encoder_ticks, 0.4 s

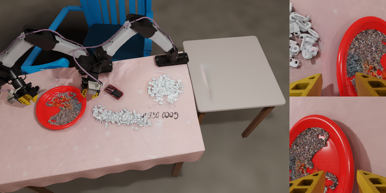R joints -72 129 99 -73 -45 -67, 226 -559 149, 61 37 -70, -2 -87 -48, 38. L joints -73 125 90 -18 -29 -72, 233 -263 148, 61 -37 -70, -1 -89 46, 38. Camera 933 -42 1239, -52 6 -85, 13 99 -1
1226,3515,3170,1213,1541,1287,38,1219,3473,3074,1843,1723,1225,38

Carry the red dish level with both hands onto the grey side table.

1233,3526,3136,1266,1542,1295,38,1221,3518,3105,1857,1726,1229,38
